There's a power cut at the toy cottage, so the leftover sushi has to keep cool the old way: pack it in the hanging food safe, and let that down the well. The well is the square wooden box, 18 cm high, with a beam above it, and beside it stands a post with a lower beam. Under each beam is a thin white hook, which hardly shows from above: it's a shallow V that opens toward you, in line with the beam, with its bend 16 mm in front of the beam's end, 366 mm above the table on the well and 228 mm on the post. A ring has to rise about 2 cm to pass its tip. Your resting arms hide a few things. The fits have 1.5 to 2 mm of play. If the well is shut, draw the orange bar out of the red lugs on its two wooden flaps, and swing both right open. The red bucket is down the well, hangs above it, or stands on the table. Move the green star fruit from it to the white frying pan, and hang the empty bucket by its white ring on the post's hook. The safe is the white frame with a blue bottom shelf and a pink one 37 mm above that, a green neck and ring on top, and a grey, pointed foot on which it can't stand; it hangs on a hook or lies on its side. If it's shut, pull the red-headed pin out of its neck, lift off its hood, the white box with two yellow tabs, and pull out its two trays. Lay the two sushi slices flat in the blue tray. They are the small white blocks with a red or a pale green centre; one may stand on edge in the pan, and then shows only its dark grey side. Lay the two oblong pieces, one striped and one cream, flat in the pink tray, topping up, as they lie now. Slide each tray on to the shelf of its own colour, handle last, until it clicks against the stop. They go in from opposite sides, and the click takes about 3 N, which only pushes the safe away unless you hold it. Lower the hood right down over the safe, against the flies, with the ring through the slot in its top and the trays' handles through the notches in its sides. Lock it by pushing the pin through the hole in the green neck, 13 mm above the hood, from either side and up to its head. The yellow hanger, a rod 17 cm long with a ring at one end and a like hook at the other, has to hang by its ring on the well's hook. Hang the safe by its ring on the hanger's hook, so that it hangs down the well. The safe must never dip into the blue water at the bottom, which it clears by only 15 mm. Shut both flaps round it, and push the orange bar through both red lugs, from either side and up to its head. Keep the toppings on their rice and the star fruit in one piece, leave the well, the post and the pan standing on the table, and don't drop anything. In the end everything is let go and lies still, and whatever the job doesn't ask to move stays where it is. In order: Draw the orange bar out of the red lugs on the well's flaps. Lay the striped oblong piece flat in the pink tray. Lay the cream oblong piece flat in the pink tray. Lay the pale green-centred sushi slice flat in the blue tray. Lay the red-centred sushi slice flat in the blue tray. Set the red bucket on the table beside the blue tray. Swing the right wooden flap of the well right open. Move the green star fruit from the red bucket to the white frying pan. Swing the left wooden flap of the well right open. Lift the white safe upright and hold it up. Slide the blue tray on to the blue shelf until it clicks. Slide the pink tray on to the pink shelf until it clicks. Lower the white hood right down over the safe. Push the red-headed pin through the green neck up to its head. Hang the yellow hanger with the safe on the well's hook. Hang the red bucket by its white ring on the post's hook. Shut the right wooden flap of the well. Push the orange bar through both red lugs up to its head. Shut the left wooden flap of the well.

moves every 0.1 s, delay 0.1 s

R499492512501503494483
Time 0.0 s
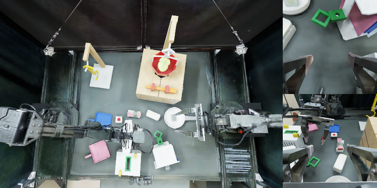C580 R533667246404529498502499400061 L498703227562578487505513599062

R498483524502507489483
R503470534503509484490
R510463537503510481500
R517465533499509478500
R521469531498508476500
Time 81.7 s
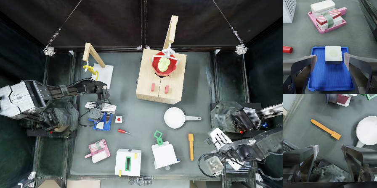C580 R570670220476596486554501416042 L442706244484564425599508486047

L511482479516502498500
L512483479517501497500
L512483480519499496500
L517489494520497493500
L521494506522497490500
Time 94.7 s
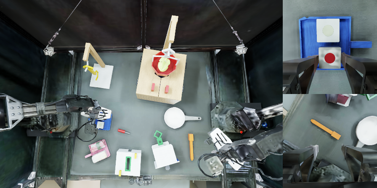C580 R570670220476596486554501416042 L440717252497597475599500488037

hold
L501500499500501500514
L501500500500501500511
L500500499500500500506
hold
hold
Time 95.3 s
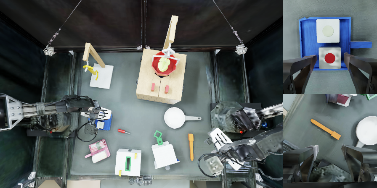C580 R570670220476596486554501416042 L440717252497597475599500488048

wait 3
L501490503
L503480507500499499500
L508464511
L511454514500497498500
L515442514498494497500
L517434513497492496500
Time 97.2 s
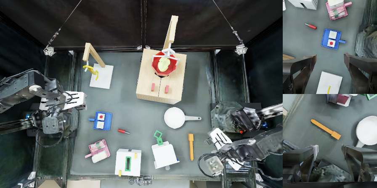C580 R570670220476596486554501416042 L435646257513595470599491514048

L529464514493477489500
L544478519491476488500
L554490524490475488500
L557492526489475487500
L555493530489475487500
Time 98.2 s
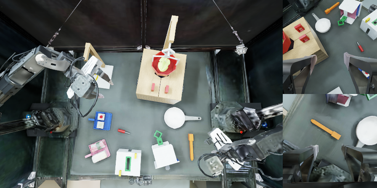C580 R570670220476596486554501416042 L470634277562574473557481580048

L552487550488477487500
L554485551489479488500
L553485544492484490500
L552485539494488490500
L547486532496492491500
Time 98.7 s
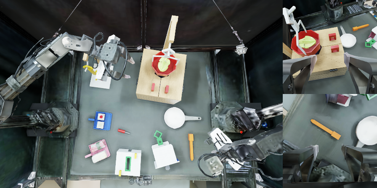C580 R570670220476596486554501416042 L490633295577562482530490595048

L543488528496494492500
L539489525497495493500
L538489522497496493500
L535493521497496494500
L531497523498495494500
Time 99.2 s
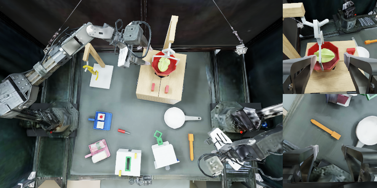C580 R570670220476596486554501416042 L509633309583554486519496598048

L520494516499496495500
L510489508500498496500
L504485502501500496500
L502485501502500496500
L501485501502500497500
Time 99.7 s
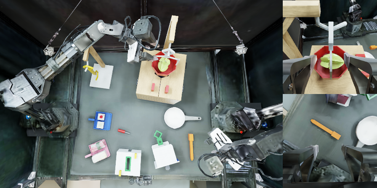C580 R570670220476596486554501416042 L515636314584552487515499599048

L501486502502500497500
L501486501502500497500
L501486501502500497500
L501486501502500497500
L501486501502499497500
L500486502502499497500
L501487501502500497500
L500486501502500497500
L501486501502500496500
L501485501502499496500
L501486502502499497500
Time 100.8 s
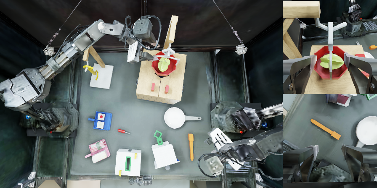C580 R570670220476596486554501416042 L515635314584552487516499599048

L500486501502499497500
L500486501502500497500
L500487501502500497500
L508485499503501495495
L517484496504502494495
L521488496504501495494
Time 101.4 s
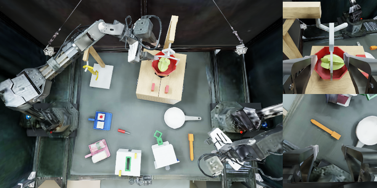C580 R570670220476596486554501416042 L516635314585552487516499599045

L520491495503501496500
L513491498503500496500
L511490500502500496500
L511488501503499496500
L511489500502499496500
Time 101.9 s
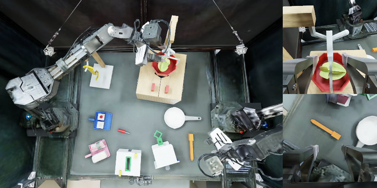C580 R570670220476596486554501416042 L523638312585551487517497598041

L507485499502500496500
L503485501502500496500
L501487502502499497500
L501490502501499498500
L501493501
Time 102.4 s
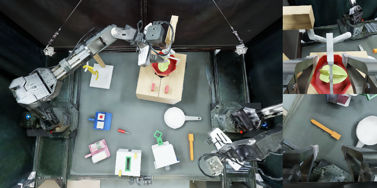C580 R570670220476596486554501416042 L525638312585551487517496598041

L500495501500500499500
L501494500
L501493500
L500490501
L500488500501499497500
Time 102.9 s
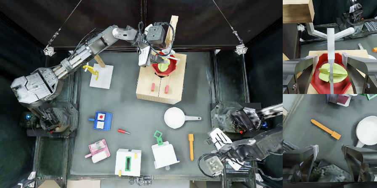C580 R570670220476596486554501416042 L525641312584552486517498598041

L500489501
L500488501
L499487500501500497500
L500488500
L500488500
L500487500
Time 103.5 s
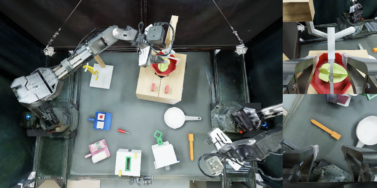C580 R570670220476596486554501416042 L525641312584552486517498599041

L500488500
L499488501502499497500
L500488501502500497500
L500486500502500497500
L500487500
L500486500501500497500
L500485501502499497500
L500486501502499497500
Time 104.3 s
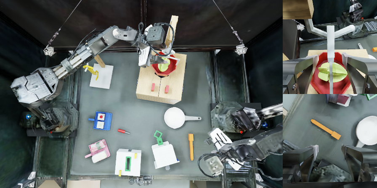C580 R570670220476596486554501416042 L525641312584552486517499599041

L500486501502499497500
L500485501501500497500
L500486500502500497500
L500485501502500497500
L501484500502500497500
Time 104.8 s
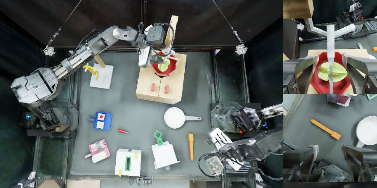C580 R570670220476596486554501416042 L525642312584553486517499599041

L500486501502499497500
L501484502502499496500
L502471502503499493500
L502458501504499491500
L501463501504499492500
L499473501503500495500
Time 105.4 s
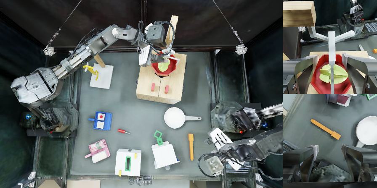C580 R570670220476596486554501416042 L525639313585551487517497599041

L498480500502500496500
L498483499502500497500
L498488501501499498500
L498487500
L499488500
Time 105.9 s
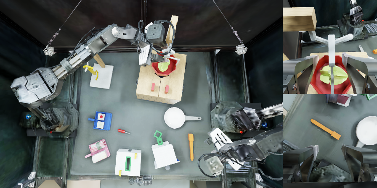C580 R570670220476596486554501416042 L525638312585551487517497599041

L499487500502500497500
L499486500502500497500
L499486500501500497500
L499487500501500497500
L499486501502500497500
L499486501502500497500
L499487501502500497500
L499487501502499497500
L499486501501499497500
L499486501502500497500
L499485501502500497500
L499484502502499497500
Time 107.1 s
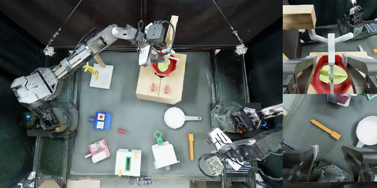C580 R570670220476596486554501416042 L525639312585551487517498599041

L499486501502499497500
L500484500502500497500
L500485501502500497500
L500484500502500497500
L500484500502500496500
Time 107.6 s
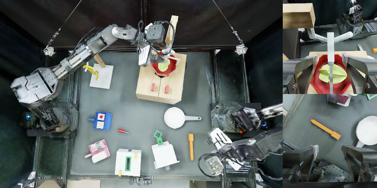C580 R570670220476596486554501416042 L525639312584552486517498598041

L501483501502499496460
L500485502502499496460
L500484500502500496474
L500485501502500497491
L499485502502499497491
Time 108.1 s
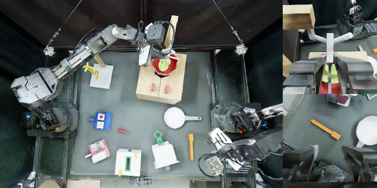C580 R570670220476596486554501416042 L525639312585551486517498599010

L500484501502499496491
L499484502502499497491
L499485502502499497491
L499484502502499496491
L499485502502500497491
L499485502502499497491
L500485502502499497491
L499485502502499497491
L499485502502499497491
L499485502502499497491
L500485503502499497491
L500485501502500497491
L499485502502499496491
L499486502502500497491
L499486502502499497491
L499486501501500497491
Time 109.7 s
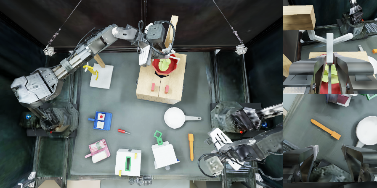C580 R570670220476596486554501416042 L525639312585551487517498599010

L499486501501500497491
L499486501502500497491
L500486501502500496491
L500486502502499496491
L500485501502499496491
L499486501501500497491
L498487500
L499487500
L499486501502500497491
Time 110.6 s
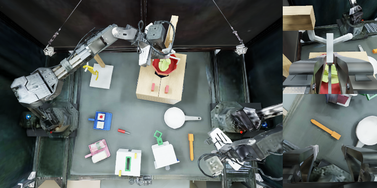C580 R570670220476596486554501416042 L525639312585551487517498599010

L499486502502499497491
L499486502501499497491
L499486503502499497491
L499487501501500497491
L499486501502500497491
R495501508506498498500 L499482499502500497491
R491503515512496496500 L498478500502500496491
R487499520516494495500 L498472497502500496491
R485496523517493496500 L497470494502500496491
R484494524517493496500 L497469489502500496491
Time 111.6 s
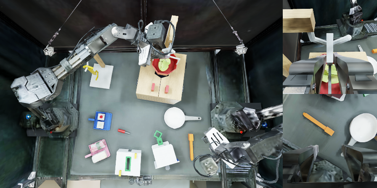C580 R568671225482598498559509420042 L525638312585552487517498599010

R483493524517493496500 L496468485503500495491
R484492524518494495500 L495468480503500495491
R484490524517494495500 L494471476502500496491
R485490522516495495500 L493475475502499496491
R486490520514495495500 L494478472502499496491
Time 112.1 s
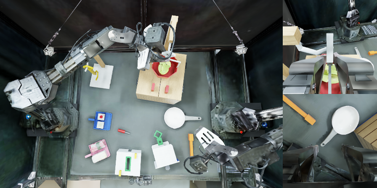C580 R561669234488597522569524432042 L524632306585551487516497599010

R488490518512496495500 L494480473502495497491
R490490517511497495500 L493481475501492497491
R491491515510498496500 L493479475501489496491
R491492513510498496500 L493479476502487496491
R490490513510498496500 L487479475502484496491
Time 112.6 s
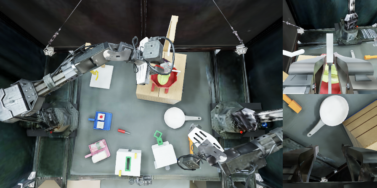C580 R556667240494592538576529442042 L523629294586551496506498600010

R490490515511498495500 L481479475502482497491
R488490517512498495500 L472479476502480497491
R488490518513498494500 L465478477504478496491
R486490519514498493500 L452480480504476497491
R485490519516497492500 L443483483505476498491
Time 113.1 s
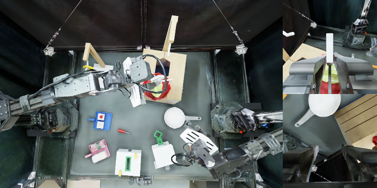C580 R551665246500584554581531451042 L512625282584550522473503596010

R485490520517498491500 L435491489505476499491
R485490520517497491500 L432501495505476500491
R485490519517498491500 L432514499505477501491
R485491519517498490500 L435523501504478502491
R484492517516498490500 L442535503504481502491
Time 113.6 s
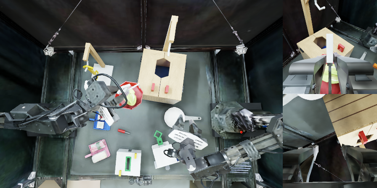C580 R545663253508568573589529464042 L483626275570550551439504579010

R484492517516498490500 L447543506505484502491
R484493517517498491500 L454550508504486502491
R484494516517499490500 L457554508504487502491
R484495515517499490500 L459557509504488503491
R484495514516499490500 L460555509504489503491
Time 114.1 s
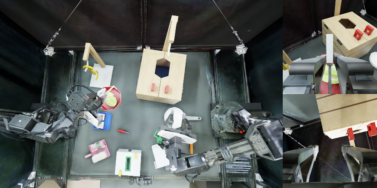C580 R537663259514546588594520474042 L460648275554551566421504562010

R485496512516498490500 L460554509504489503491
R485496510515499490500 L460552510505489503491
R485496509515499491500 L462551510505491504491
R485496509515499491500 L463550510505491504491
R486497509515499491500 L472545509505493503491
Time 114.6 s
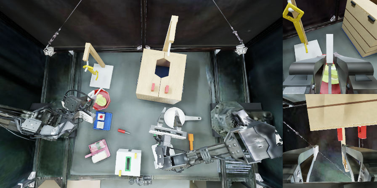C580 R530665262516524596598510481042 L443670278542552574412503548010

R486497509515499490500 L479541508505496504491
R491497516512499492500 L489533506505499503491
R497497523509499494500 L496528504504501503491
R503492527506500499500 L500522503504502503491
R507488527503501501500 L499519503504502504491
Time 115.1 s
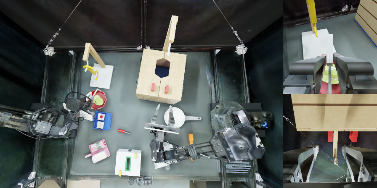C580 R525668268515504599599499485042 L434688279535552578409502540010

R507488518 L499510503504501503491
R506486510501501503500 L500504503504501503491
R503490502501500502500 L500501503503500501491
R501493501502500500500 L500498503502500500491
R501493501 L500499502
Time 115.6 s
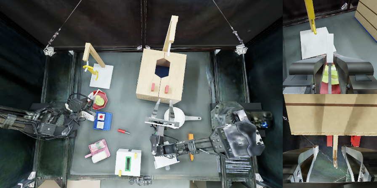C580 R525668273516503599599498484042 L434691279536551578409501541010

R501493501 L500499503
R501492501 L499500503503500502491
R501491501 L499500504503500502491
R501492501 L499500504503500502491
R501492501 L500500503503500501491
R501492501 L499500503503500502491
R501491501 L499500503503500502491
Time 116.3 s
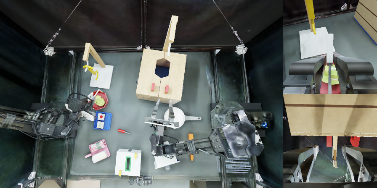C580 R525668273515502599599498485042 L435691279537551578409503541010

R502491501 L499500503503500502491
R502491501 L499500503503500502491
R502491501 L499500503503500502491
R502491501 L499500503503500502491
R502491501 L499500503503501502491
R502491501 L499500503503500502491
R505486510501501503500 L499500503503500502491
R509481519501501503500 L499500503503501502491
R511481524502502504500 L499500503503501502491
R511483526502502503500 L500500503503501502491
R509487522 L500500503503501502491
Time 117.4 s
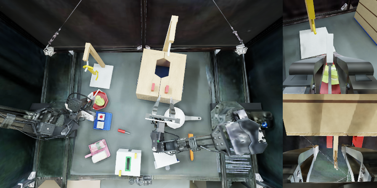C580 R526667278516502599599499484042 L434691279537551578409503541010

R508488520 L500500503503500502491
R508487517501500503500 L499500503503500502491
R509486516501501503500 L500500503503500502491
R508487513502501503500 L499500503503500502491
R507487509 L499500503503500502491
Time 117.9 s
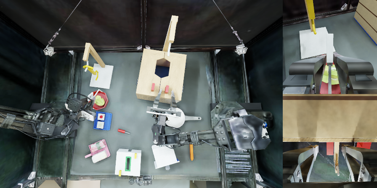C580 R527666284516503599599500484042 L435691279537551578409503541010

R506488506 L499500503503500502491
R504490503501500501500 L499500503503500502491
R503494502 L500500503503500502491
R502496502501500499500 L500500503503500502491
R502498501 L499500503503500502491
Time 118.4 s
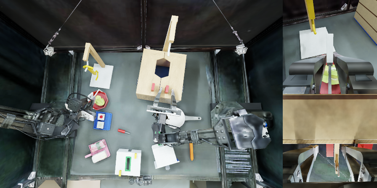C580 R527666285516503599599500484042 L435691279537551578409503541010

R502498501501501499500 L500500503504501502491
R502496501 L500500503503501502491
R503494501 L499500503503500502491
R502493501 L499500503503501502491
R502494501 L500500503503501502491
R502493501 L500500502503501502491
R503494501 L499500503503500503491
R502493501 L499500503503501503491
R503493501 L500500503503500502491
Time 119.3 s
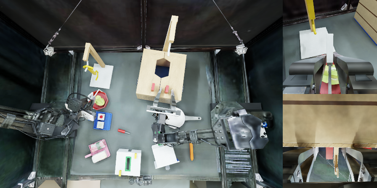C580 R527668285516502599599499484042 L435691279537551578409503541010

R502494501 L500500503503500502491
R503494501 L499500503503500502491
R503494501 L499500503503500502491
R502494501 L500500503503500502491
R503494501 L499500503503500502491
R502493501 L500500503503500502491
R504487501 L499500503503500502491
R505482502 L500500503503500502491
R505485502 L500500503503500502491
R503490501 L500500503503501502491
R503492501 L499500503503500502491
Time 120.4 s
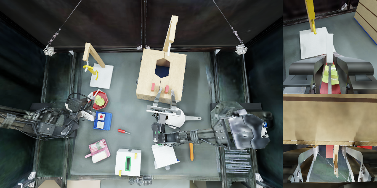C580 R527667285516503599599498484042 L434691279537551578409503541010

R503492501 L499500503503500502491
R503492502 L499500503503500502491
R503492501 L499500503503500502491
R503492501 L500500503503500502491
R503493502 L500500503503501502491
R502494501 L500500503503501502491
R502494501 L500500503503500502491
R502494501 L499500503503500502491
R502493501 L500500503503501502491
R502493501 L500500503503500502491
R502494501 L500500503503500502491
